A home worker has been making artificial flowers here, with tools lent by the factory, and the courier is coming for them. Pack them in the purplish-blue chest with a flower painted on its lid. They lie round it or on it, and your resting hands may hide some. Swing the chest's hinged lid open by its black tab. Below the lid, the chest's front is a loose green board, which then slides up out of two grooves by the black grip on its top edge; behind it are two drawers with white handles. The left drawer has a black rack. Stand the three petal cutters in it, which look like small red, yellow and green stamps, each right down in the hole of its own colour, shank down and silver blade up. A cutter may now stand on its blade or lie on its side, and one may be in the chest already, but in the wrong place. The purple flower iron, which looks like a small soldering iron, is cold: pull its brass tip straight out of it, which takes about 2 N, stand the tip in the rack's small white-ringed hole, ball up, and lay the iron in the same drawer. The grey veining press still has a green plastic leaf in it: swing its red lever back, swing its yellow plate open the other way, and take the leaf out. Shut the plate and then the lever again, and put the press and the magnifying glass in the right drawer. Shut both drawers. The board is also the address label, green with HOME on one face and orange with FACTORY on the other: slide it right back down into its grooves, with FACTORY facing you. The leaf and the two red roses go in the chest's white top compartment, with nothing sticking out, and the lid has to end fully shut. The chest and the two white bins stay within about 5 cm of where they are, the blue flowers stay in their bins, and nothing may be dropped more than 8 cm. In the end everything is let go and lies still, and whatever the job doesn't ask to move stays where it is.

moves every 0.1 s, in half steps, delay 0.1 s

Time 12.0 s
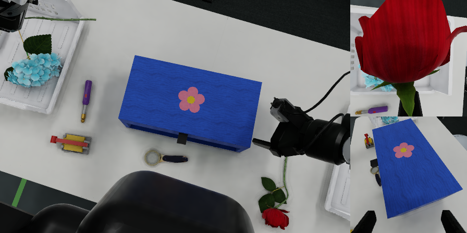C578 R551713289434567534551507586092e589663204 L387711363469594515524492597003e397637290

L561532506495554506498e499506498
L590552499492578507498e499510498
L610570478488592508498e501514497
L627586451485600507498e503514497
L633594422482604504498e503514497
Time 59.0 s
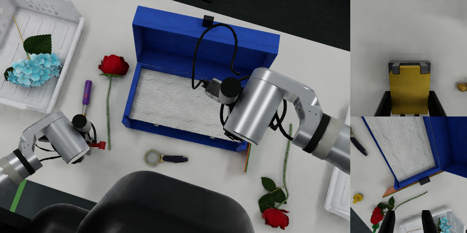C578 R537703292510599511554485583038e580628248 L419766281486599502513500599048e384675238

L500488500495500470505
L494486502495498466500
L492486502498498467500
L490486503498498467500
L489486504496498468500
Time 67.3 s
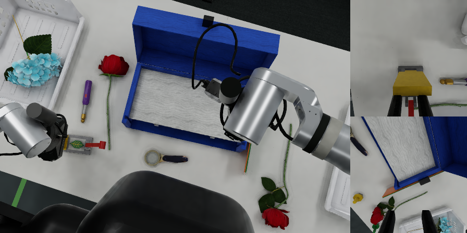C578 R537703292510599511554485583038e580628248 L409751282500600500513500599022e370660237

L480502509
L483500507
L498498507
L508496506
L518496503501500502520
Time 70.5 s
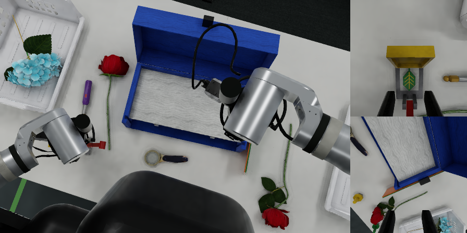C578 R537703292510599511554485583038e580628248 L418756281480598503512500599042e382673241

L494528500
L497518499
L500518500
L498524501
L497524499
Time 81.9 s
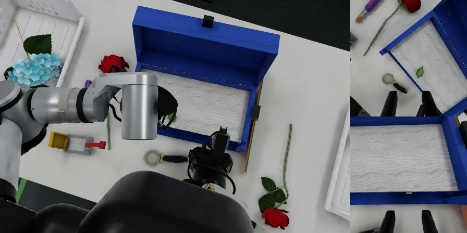C578 R522750279514575565598500479038e565683203 L476712299497598519574490566035e415663284

L497498503e495482512
L497498505
hold
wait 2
L500500500499500498500e497502499
L501508496494498495500e491510490
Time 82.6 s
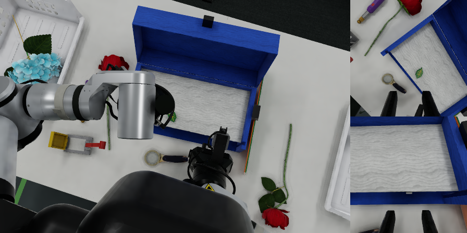C578 R522750279514575565598500479038e565683203 L476712299497598519574489566035e413662284

L501518491490494488500e483522478
L500528485486492483500e474534464
L495534485486488481500e466542452
L489540485485484478500e460546439
L477544488484480476500e454548427
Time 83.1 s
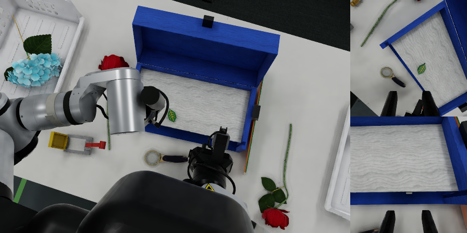C578 R522750279514575565598500479038e565683203 L476719296511599509568486572035e407669275

L462548491485476478500e448546414
L444552497490472480500e447540404
L422556499493468483500e444530394
L401558498494466487500e444520388
L379558496498464494500e446510383
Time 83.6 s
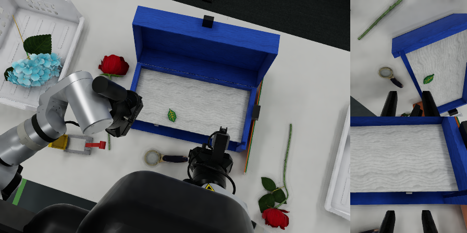C578 R522750279514575565598500479038e565683203 L461732296526596505546482587035e394677252

L359556492500462500500e450498382
L344550484504464505500e455486384
L333542477506468513500e461476389
L330532468505470517500e468470397
L340520465505474517500e474466410
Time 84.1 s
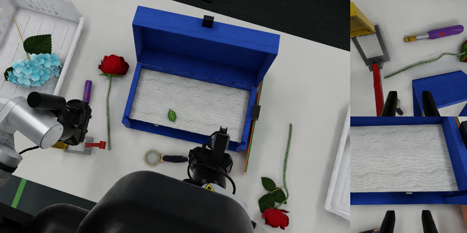C578 R522750279514575565598500479038e565683203 L423743292517597516522480596035e384675225

L356510462504480518500e480466423
L377504463504484518500e485468440
L407500471502488514500e490474455
L441498481500492508500e495484472
L475498493e498494488
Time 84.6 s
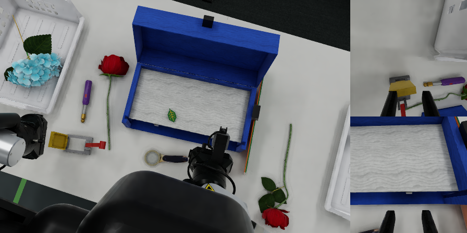C578 R522750279514575565598500479038e565683203 L396744285503598520513480597035e380668211

L492498500
L496498501
L496498501
L496498501
L496498501
L497498503
hold
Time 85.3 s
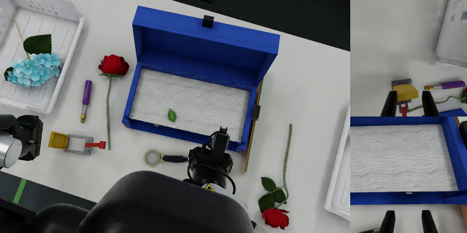C578 R522750279514575565598500479038e565683203 L395744285503598520512480597035e380668210

hold
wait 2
L500508500500500500465
L502514499500500500464
L504520499500502500479
L507522496
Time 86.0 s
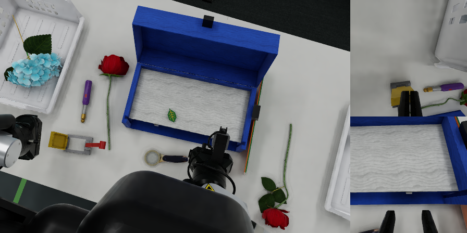C578 R522750279514575565598500479038e565683203 L395746285502598521512479597000e380668210

L507522496
L507522496
L509520495
L509520495
L509522495
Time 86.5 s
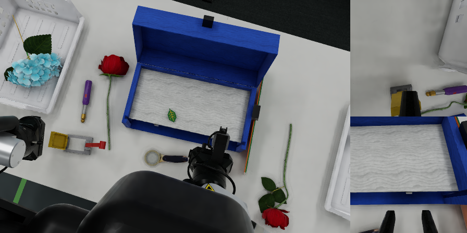C578 R522750279514575565598500479038e565683203 L395750285502598521512479597000e382670210

L507522496
L511516494
L513512496
L519506494496502499500
L521502493494500500500
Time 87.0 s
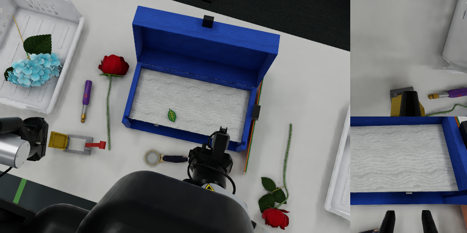C578 R522750279514575565598500479038e565683203 L396753285502598520512480597000e383671211

L525498494492502500500
L528496495492502500500
L526496496490502501500
L526498496490502501500
L528498495485504500500
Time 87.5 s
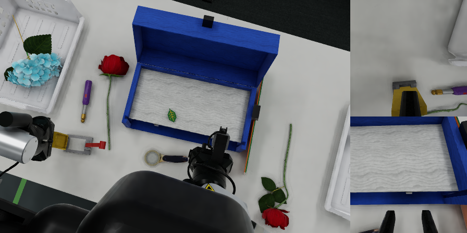C578 R522750279514575565598500479038e565683203 L401752284501599513511487599000e384673215

L534498494482504502500
L529500497486502502500
L520502498490502501500
L520504496492502500500
L525506494494502500500
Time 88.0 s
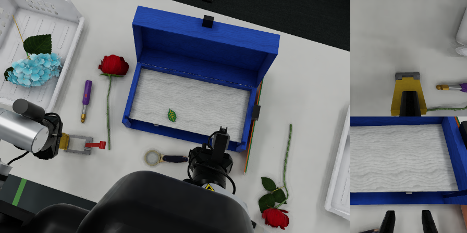C578 R522750279514575565598500479038e565683203 L407751283500600502512498599000e385676221

L529508493
L531512492
L525510492
L523512493
L525516492
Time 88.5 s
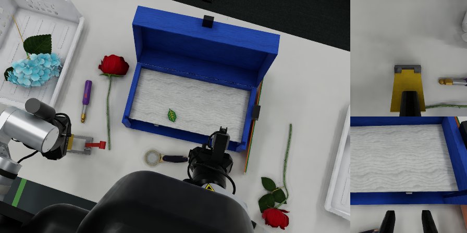C578 R522750279514575565598500479038e565683203 L412753283500600501512499599000e388678223

L523514493
L515510495
L509508495
L515516495
L521524493
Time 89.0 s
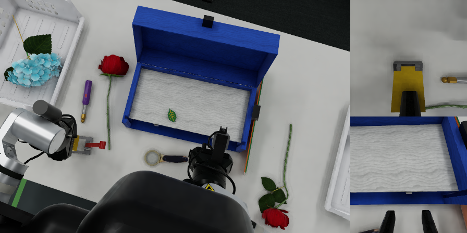C578 R522750279514575565598500479038e565683203 L415756282500600501512499599000e390680223

L519520494
L513514494
L509514495
L511516494
L511516494
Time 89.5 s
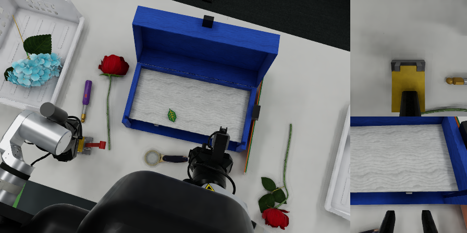C578 R522750279514575565598500479038e565683203 L417760282500600501512499599000e392681223

L511516494
L509516495
L507516496
L513486496
L521454493
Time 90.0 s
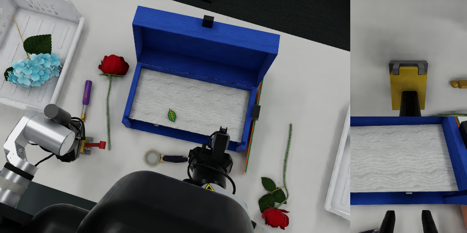C578 R522750279514575565598500479038e565683203 L419761281500600500511500599000e393681224

L522442495
L517442495
L518444498
L522448497
L533454498
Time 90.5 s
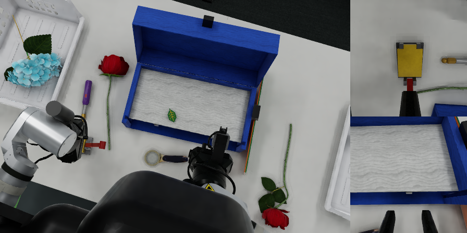C578 R522750279514575565598500479038e565683203 L424747280500600500512500599000e392681225

L541458498e495498525
L561458493e501502535
L570456490
L561472493
L546490494
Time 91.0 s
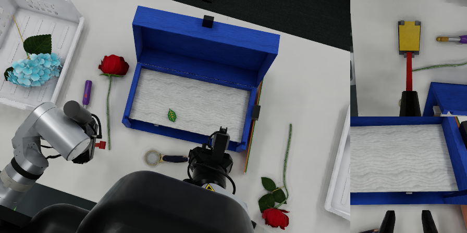C578 R522750279514575565598500479038e565683203 L437736279500600501511499599000e394682231

L533498492e493494532
L533496492e487490538
L524496497
L525502494
L527508493e502498527
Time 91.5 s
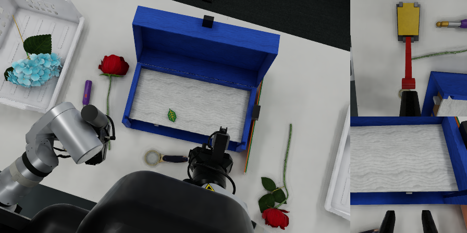C578 R522750279514575565598500479038e565683203 L444736279500600501511499599000e395683236

L531510490e499496532
L520508496
L515514495
L515522495e498496520
L517522493e495492525
